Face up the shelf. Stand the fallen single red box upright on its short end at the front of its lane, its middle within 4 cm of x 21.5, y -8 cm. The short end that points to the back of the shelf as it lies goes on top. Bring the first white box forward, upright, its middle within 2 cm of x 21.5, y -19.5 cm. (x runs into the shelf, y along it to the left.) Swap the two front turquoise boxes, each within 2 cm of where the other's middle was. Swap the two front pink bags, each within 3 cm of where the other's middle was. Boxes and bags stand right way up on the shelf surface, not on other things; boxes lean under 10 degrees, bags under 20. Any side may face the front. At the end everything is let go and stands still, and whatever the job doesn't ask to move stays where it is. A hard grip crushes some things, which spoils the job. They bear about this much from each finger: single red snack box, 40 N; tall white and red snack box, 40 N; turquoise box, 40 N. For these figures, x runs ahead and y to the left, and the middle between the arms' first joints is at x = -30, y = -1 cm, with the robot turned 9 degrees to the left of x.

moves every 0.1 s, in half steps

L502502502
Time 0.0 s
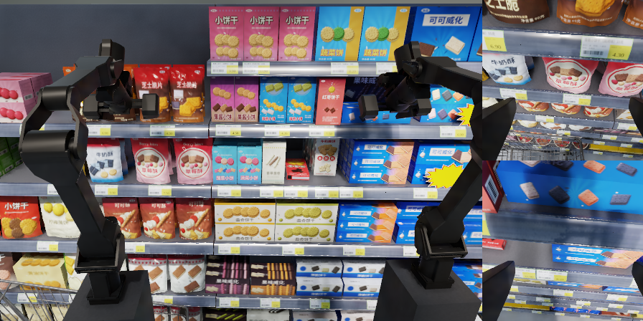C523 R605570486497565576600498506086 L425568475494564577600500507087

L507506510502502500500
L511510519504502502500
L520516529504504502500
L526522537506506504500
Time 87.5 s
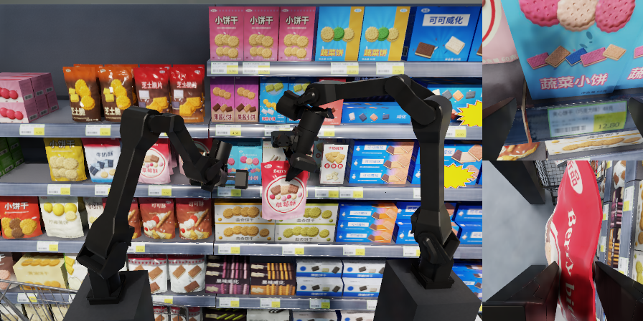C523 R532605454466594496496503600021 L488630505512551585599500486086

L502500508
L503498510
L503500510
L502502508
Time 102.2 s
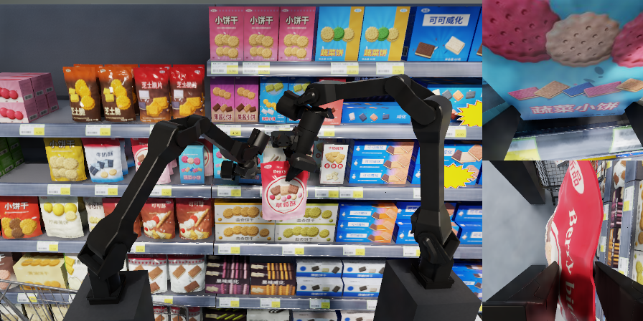C523 R532605454466594496496503600021 L511632513509566575599501488078

L403502513500490500500
L348506512500484500500
L364508505500486500500
L438504499
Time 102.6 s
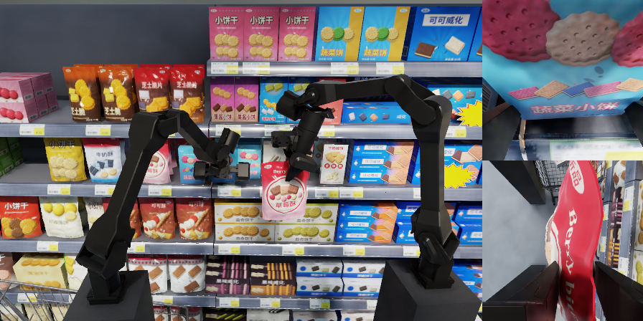C523 R532605454466594496496503600021 L487633515502566575600501497078

L490500497
L506498500
hold
hold
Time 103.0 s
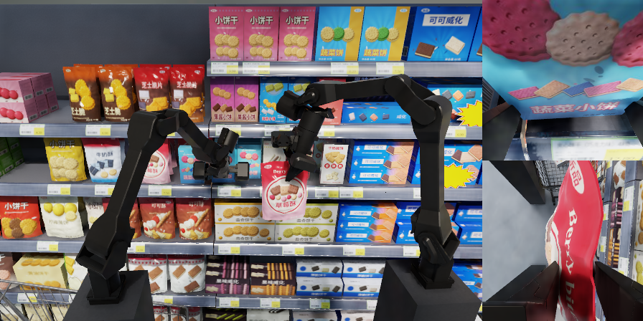C523 R532605454466594496496503600021 L487633515503566575600500496078

hold
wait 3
L500502500500500500509
L498502500502500500509
L498506498500500500505
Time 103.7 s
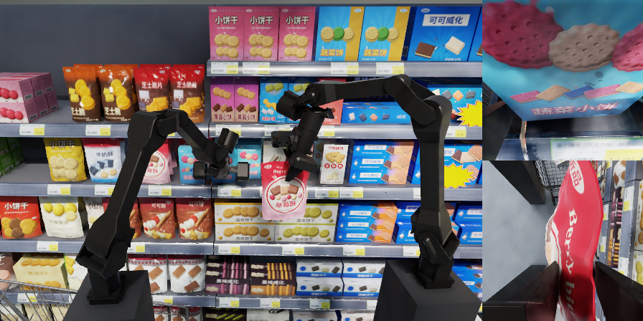C523 R532605454466594496496503600021 L487633515503565576600500496087

hold
hold
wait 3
L499500484
L498500456
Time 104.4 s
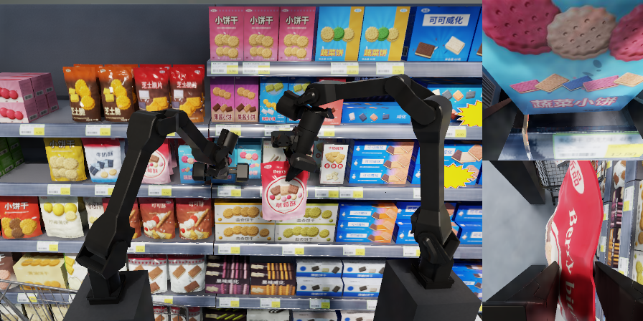C523 R532605454466594496496503600021 L487633512503565576600501496085

L499500448
L498500470
L500500492
hold
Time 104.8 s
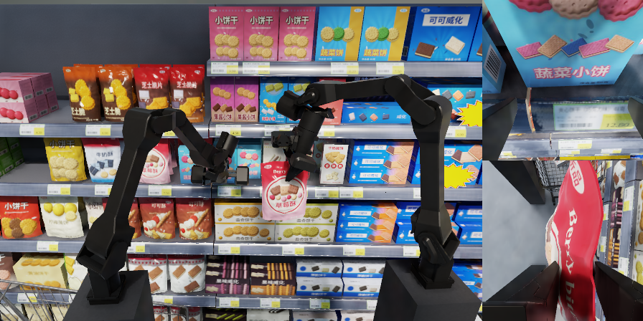C523 R532605454466594496496503600021 L487633507503565576600501496085

hold
hold
L464502502498502500500
L384502502498508500500
L323502489500512500500
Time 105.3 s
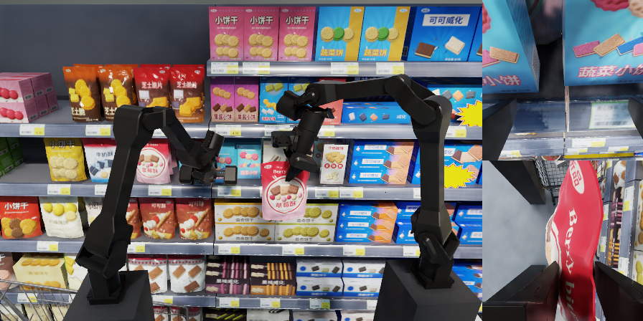C523 R532605454466594496496503600021 L472633507505566575600500494085

L351506478502512502500
L433500485502508500500
L490498497
L504498500
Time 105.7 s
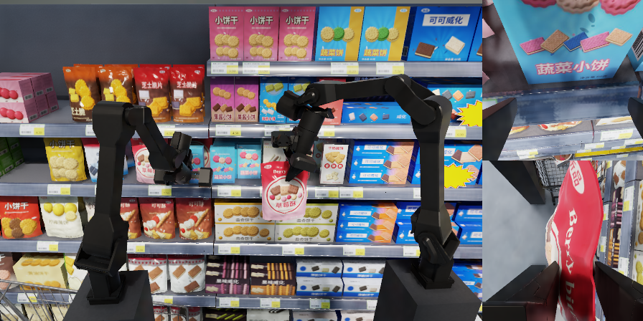C523 R532605454466594496496503600021 L459633505509565575599499489085

hold
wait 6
L500500500500500500494
L500500500500500500494
hold
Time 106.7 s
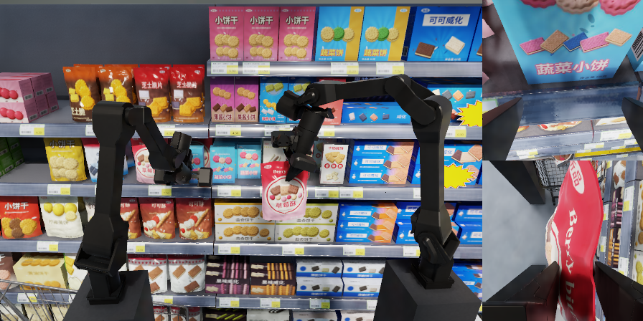C523 R532605454466594496496503600021 L459633505509565575599499489078

hold
hold
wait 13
L502500504500500500507
L502500508500500500507
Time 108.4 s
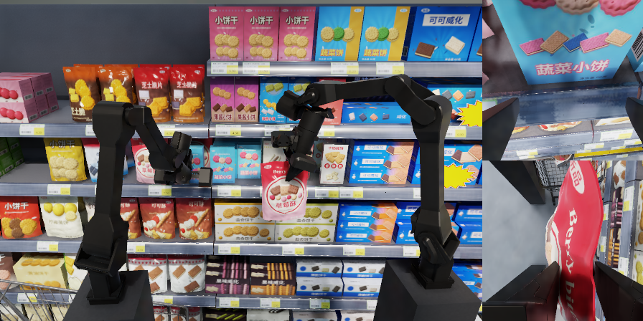C523 R532605454466594496496503600021 L459633505509565575599499489084

L503500510500500502505
L501500510
L501500510
L501500510
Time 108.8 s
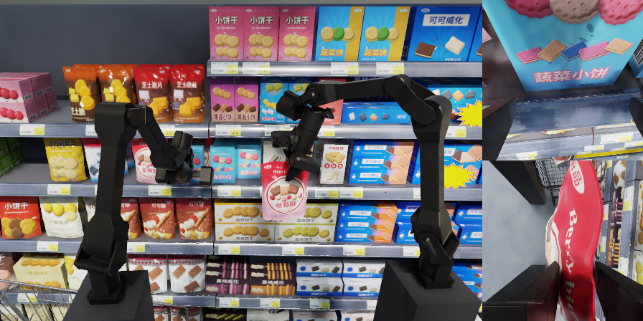C523 R532605454466594496496503600021 L459633507509565575599499489087

L503500510500502500500
L500502506
hold
hold
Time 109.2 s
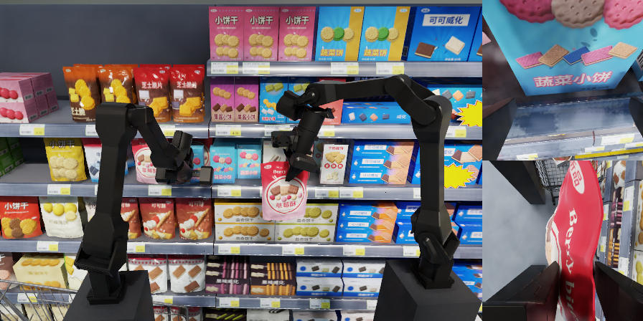C523 R532605454466594496496503600021 L459633508509565575599499488087

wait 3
L498498504
L498500506
L499500510
L501502510
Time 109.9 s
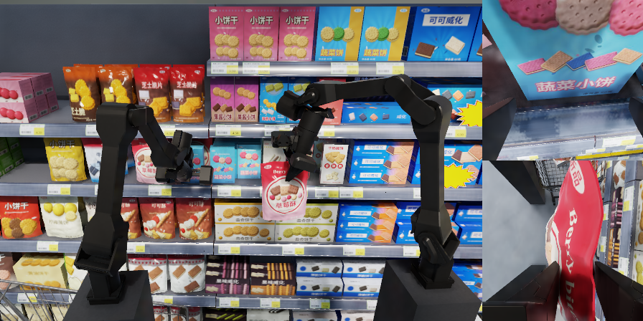C523 R532605454466594496496503600021 L459633510509565575599500488087

L499500510
L501500510
L500500508
L500502506
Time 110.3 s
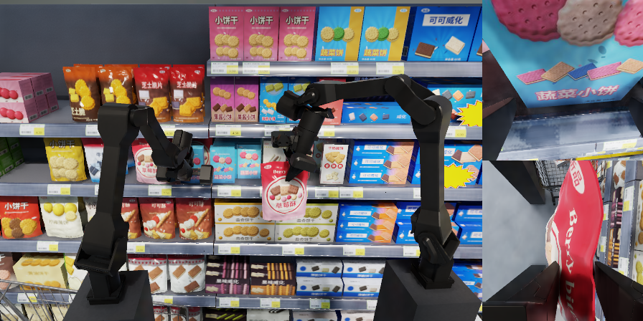C523 R532605454466594496496503600021 L459633511509565575599499488087

hold
L500500502
L504500502
L506500502
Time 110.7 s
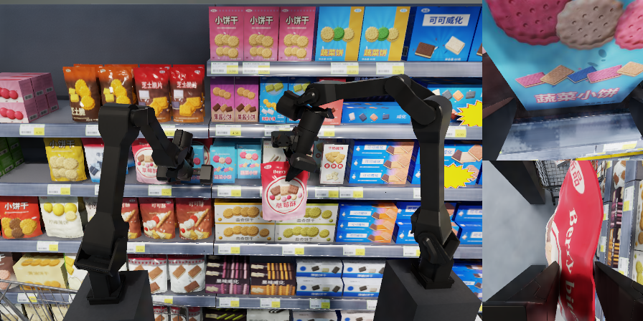C523 R532605454466594496496503600021 L459633512509566575599499488087

L504500504
L504502504
L502500506500496500500
L502498508502492500500
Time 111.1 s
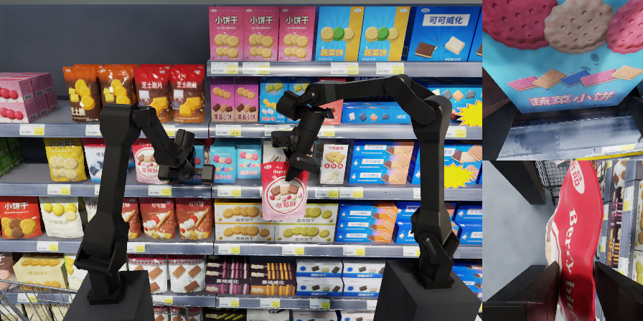C523 R532605454466594496496503600021 L460633513508565575599500489087

L500502508500490500500
L500500508500492500500
L498500508
L500498504
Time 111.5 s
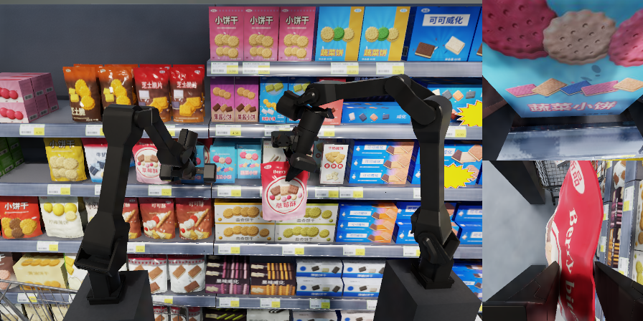C523 R532605454466594496496503600021 L460633514505565576600500493087

hold
hold
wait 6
L500500500500498500494
L500502500500498500494
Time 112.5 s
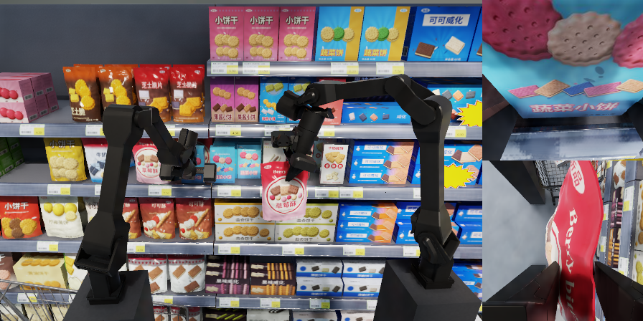C523 R532605454466594496496503600021 L460633514505565576600500494081

L500502500500500500494
L500500500500500500495
hold
hold
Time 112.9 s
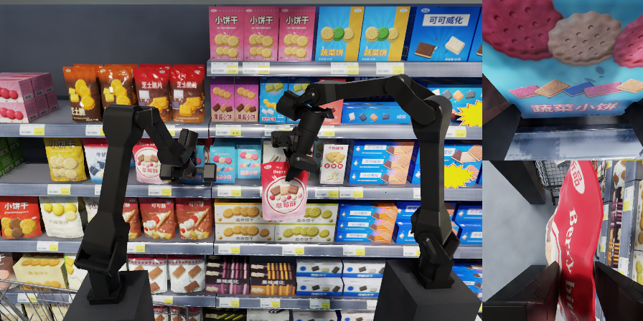C523 R532605454466594496496503600021 L460633514504565576600500494078

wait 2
L500496494
L499492486
L501494488
L502496496
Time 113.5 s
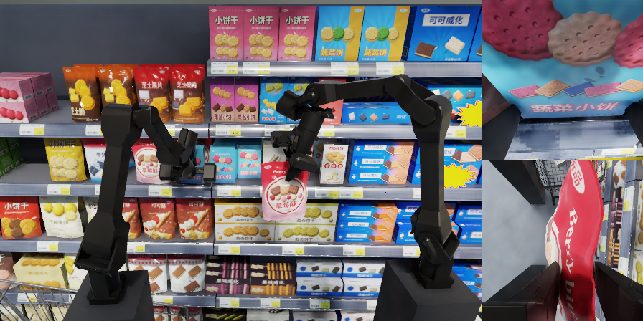C523 R532605454466594496496503600021 L460633512505566575600500494078

hold
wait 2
L501496480
L499500440
L498502428
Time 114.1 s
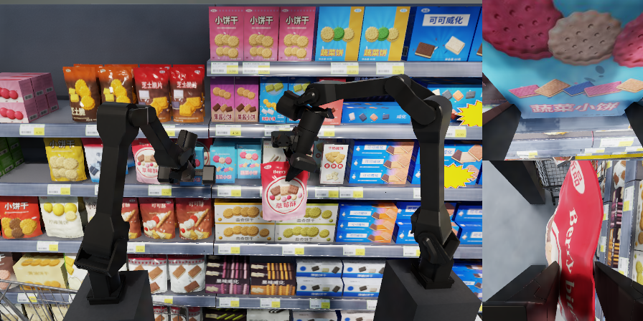C523 R532605454466594496496503600021 L460632506504565576600500494078

L498502458
L499500490
hold
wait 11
L522496507500502500500
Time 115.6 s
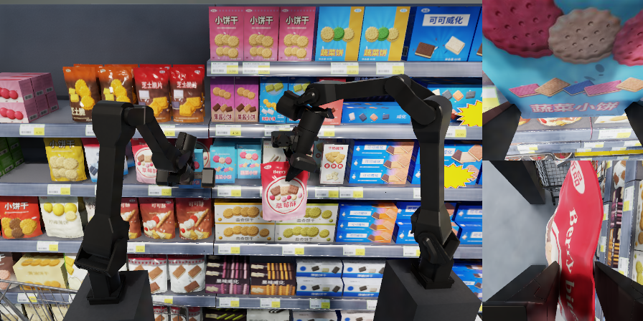C523 R532605454466594496496503600021 L461632503504565576600500494078

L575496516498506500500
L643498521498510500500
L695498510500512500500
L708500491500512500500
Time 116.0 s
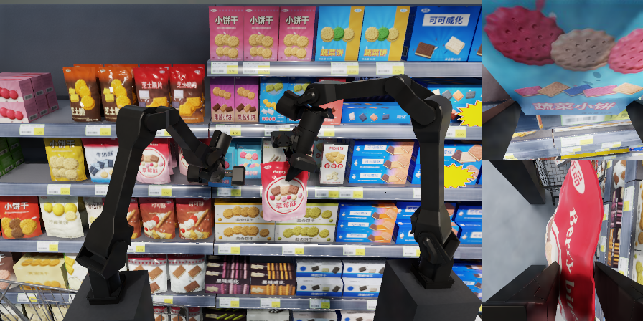C523 R532605454466594496496503600021 L485631506509565575599501488079

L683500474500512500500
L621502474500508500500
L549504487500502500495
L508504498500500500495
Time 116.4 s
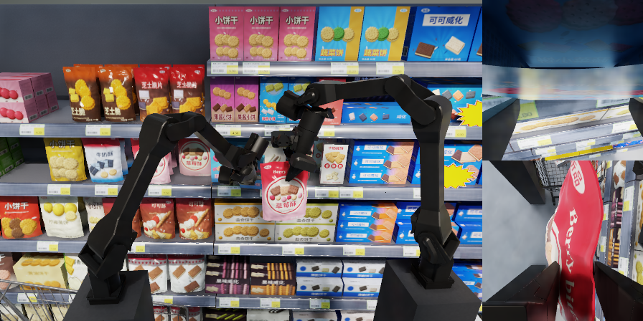C523 R532605454466594496496503600021 L511632501513565575598501482079

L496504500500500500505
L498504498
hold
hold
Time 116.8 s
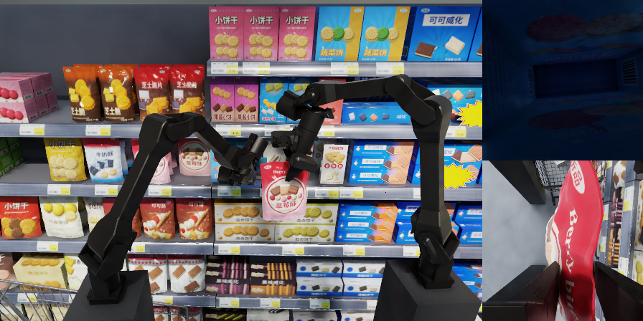C523 R532605454466594496496503600021 L511632502513565575598501482074

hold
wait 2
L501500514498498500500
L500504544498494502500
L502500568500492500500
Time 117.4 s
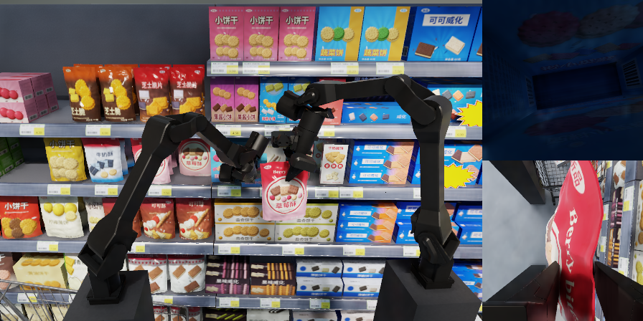C523 R532605454466594496496503600021 L511632505512565575599501484074

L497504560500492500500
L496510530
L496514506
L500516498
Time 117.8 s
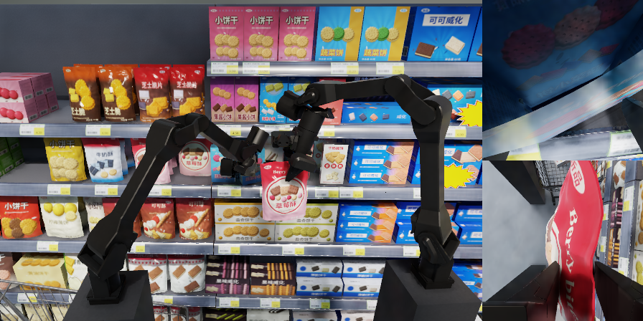C523 R532605454466594496496503600021 L511629513509563577599501488075

L500518496
L498516498
L498514498
L498516498
L498516498
L500516496
L498516498
L500514496
L498516498
L500516496
L500518496
L498516498
L500516496
L498516496
L498512496
L498510496
L496506498
L498504496
L498500496
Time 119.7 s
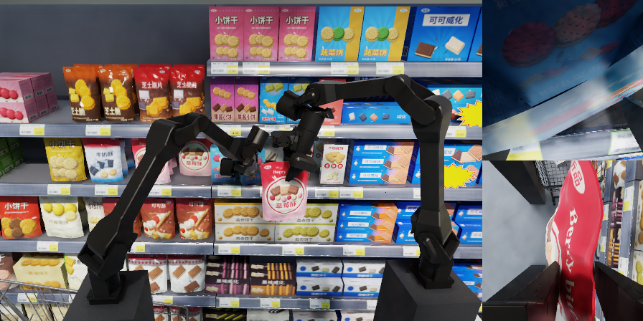C523 R532605454466594496496503600021 L511629513509564576599501488075

L500500498
L500498498
L500498496
L502496496
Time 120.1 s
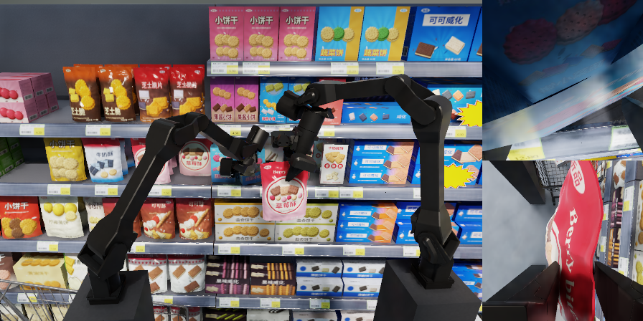C523 R532605454466594496496503600021 L511630512509565575599501487075

L500496496
L502496496
hold
hold
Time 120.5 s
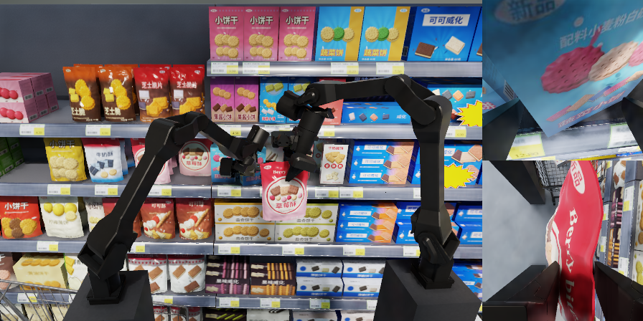C523 R532605454466594496496503600021 L511629512509566575599501487075

hold
hold
hold
L499504488500502500511
L497506478502504500511
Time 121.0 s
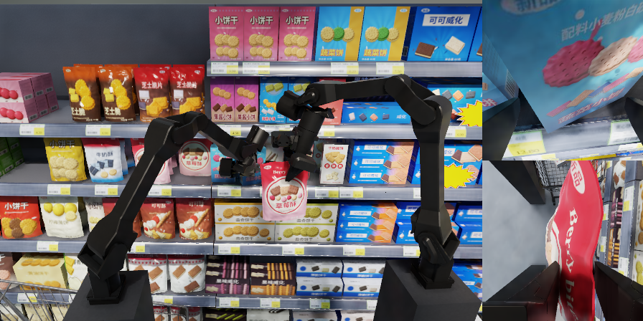C523 R532605454466594496496503600021 L510630510509566575599501487084

L497508478500504500506
L499504480
L499504480
L497504482500502500500
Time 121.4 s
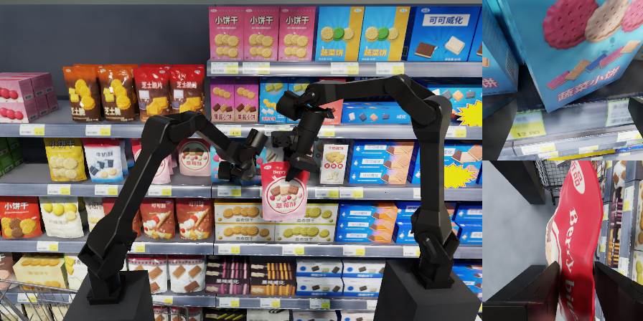C523 R532605454466594496496503600021 L510631506511566575599501485086

L497504486
L504504492
L512502495502502500500
L514500497
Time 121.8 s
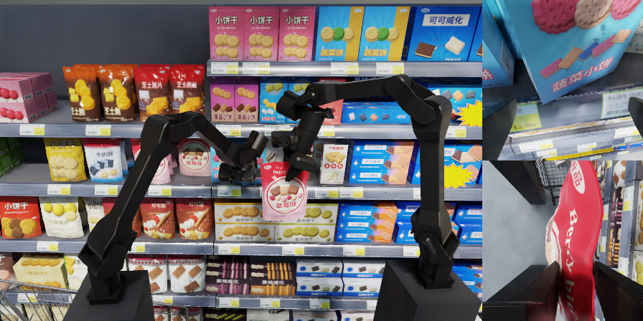C523 R532605454466594496496503600021 L511631504512565575599501484086

L512506497
L510504497500502500500
L508504498
L506502498
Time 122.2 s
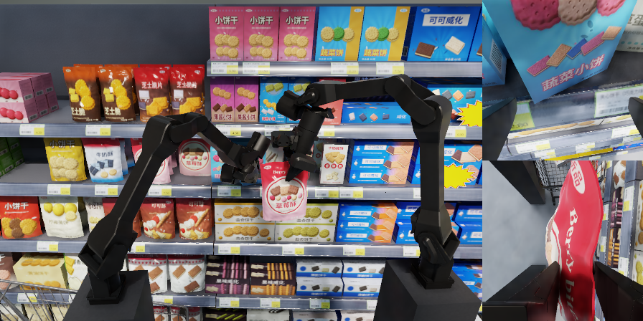C523 R532605454466594496496503600021 L513631504513565575598501483086

L508502500
L510502499500502500500
L508502500
L508502498
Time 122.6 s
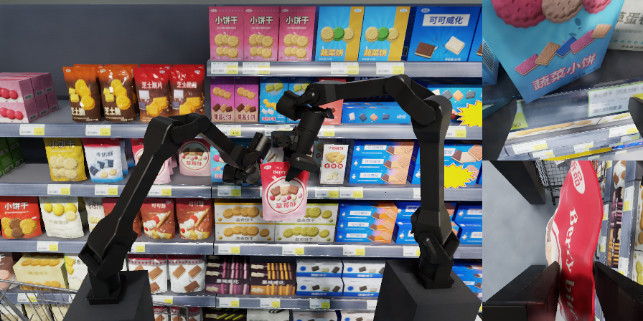C523 R532605454466594496496503600021 L514632503513565575598501482086

L508504498500502500500
L510504497
L508502500
L508504498
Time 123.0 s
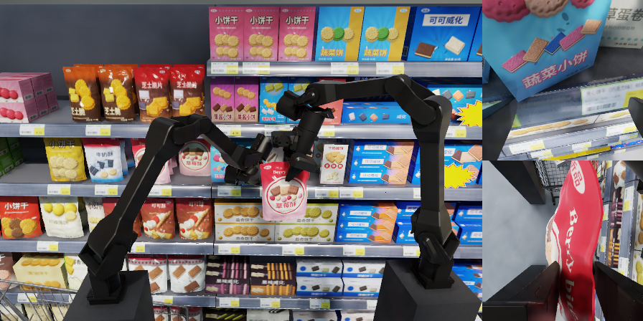C523 R532605454466594496496503600021 L516633503514565575598501481086

L508502498
hold
hold
hold
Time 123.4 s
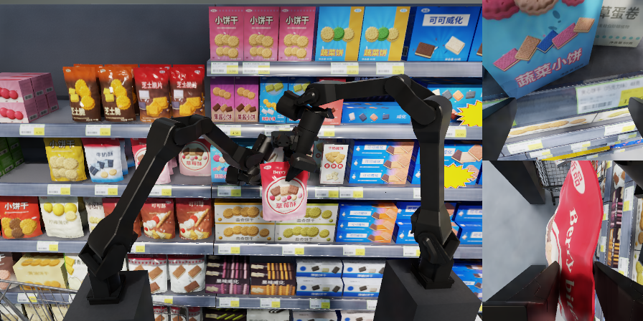C523 R532605454466594496496503600021 L517633502514565575598501480086

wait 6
L500502508
L501498518
L497502518
L497500516500498500500
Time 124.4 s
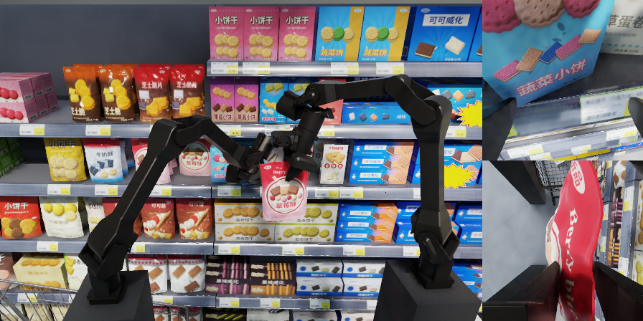C523 R532605454466594496496503600021 L517633505514565575598501481086

L495502514
L495500516500498500500
L495502514500498500500
L493500516500496500500
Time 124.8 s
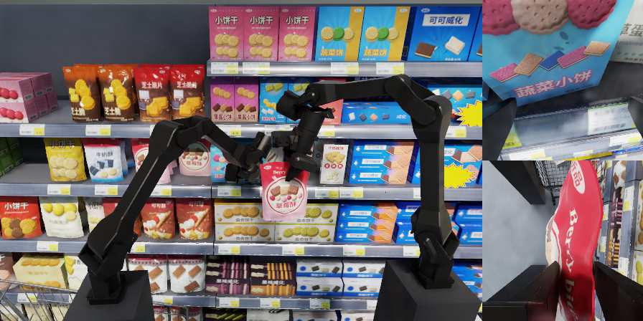C523 R532605454466594496496503600021 L516633509512565575599501483086

L496500508
L498500508
L497500510500498500500
L496500508
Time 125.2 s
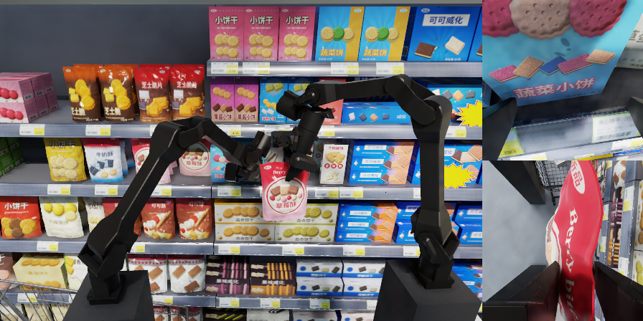C523 R532605454466594496496503600021 L515633510511565575599501484086

L498500504
hold
L502498498
L502498492
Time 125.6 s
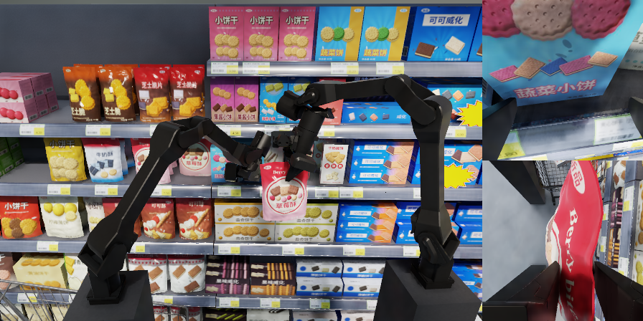C523 R532605454466594496496503600021 L515633510511565575599501484086

L499500490
L497500490
L500500494
L496502498
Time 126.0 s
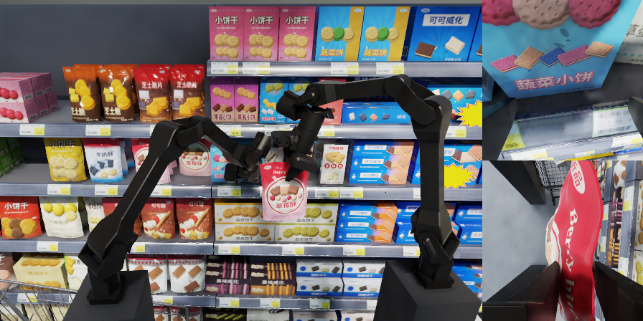C523 R532605454466594496496503600021 L515633509511565575599501484086

L494500498
L490500497
L492500494
L492498496
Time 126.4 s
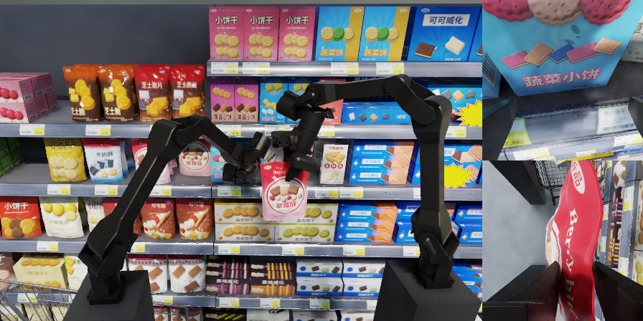C523 R532605454466594496496503600021 L514633508511565575599501485086

L490500499
L492500496
L492500498
hold
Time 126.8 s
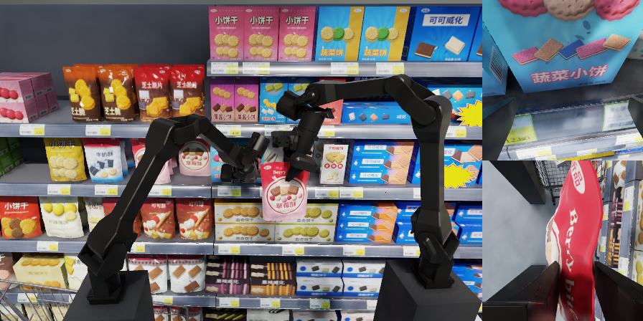C523 R532605454466594496496503600021 L512633508511565575599501485086

hold
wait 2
L500500500500500500494
L498502500498500500494
hold
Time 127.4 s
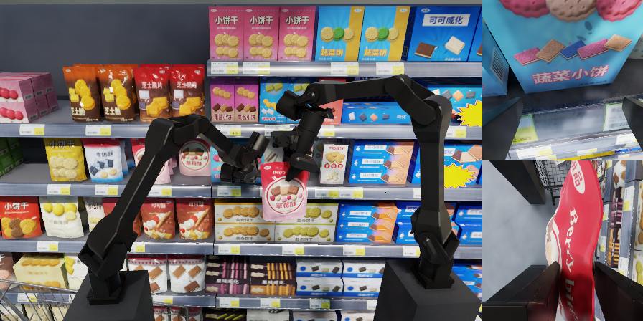C523 R532605454466594496496503600021 L512633508511565575599501485079

hold
hold
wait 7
L500500502500498500507
L498500506500498500507
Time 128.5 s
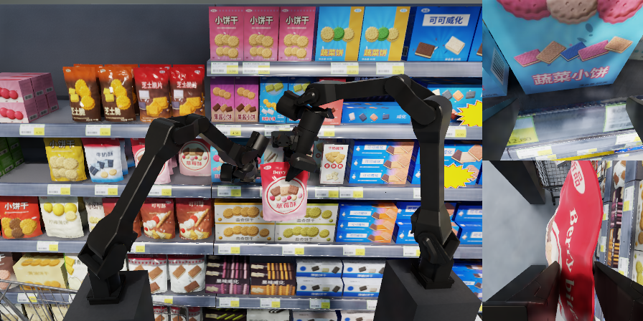C523 R532605454466594496496503600020 L512633508511566575599501485085

L496500506
hold
hold
hold
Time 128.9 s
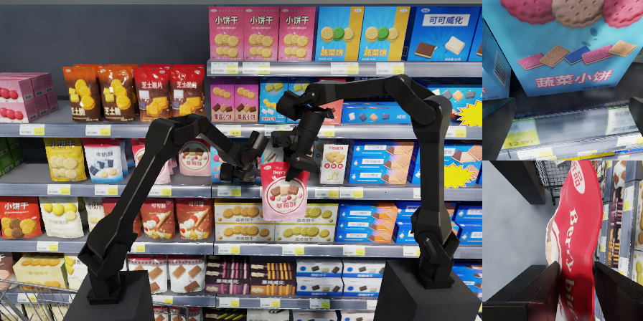C523 R532605454466594496496503600020 L511633509511565575599501485087

hold
L500502502
L500502504
L501502510
L499500514500498500500
L499498516
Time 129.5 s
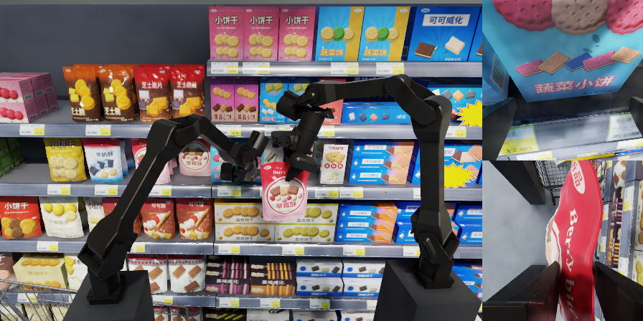C523 R532605454466594496496503600020 L512633510510566575599500486087

L501500512
L500500508500498500500
L498498506
hold
